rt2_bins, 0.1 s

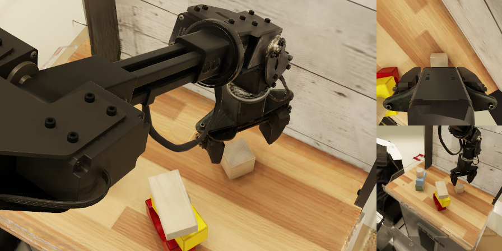R 342 -35 63, 2 0 -100, 79 -61 2, 52. Camera 17 -154 612, 48 27 -84, 49 -87 0

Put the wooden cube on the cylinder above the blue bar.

0 129 128 129 128 128 128 0
